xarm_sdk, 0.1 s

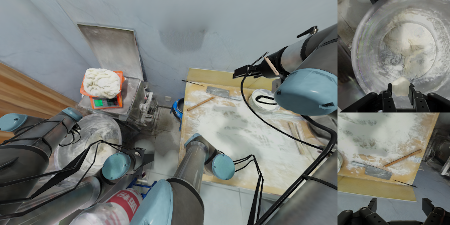R 380 -329 441, 50 0 -87, -3 100 -1, 88. L 202 671 104, 11 9 -99, -70 71 -1, 33. Camera 61 0 770, 39 1 -92, 1 -100 -1
right.set_servo_cartesian([380.1, -328.9, 441.5, -179.2, 29.8, -178.1])
right.set_gripper_position(850)
left.set_servo_cartesian([201.8, 671.0, 104.1, -179.5, 8.3, -135.4])
left.set_gripper_position(324)

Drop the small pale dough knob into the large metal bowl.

left.set_servo_cartesian([181.6, 677.7, 16.0, -179.9, 6.0, -130.1])
left.set_gripper_position(0)
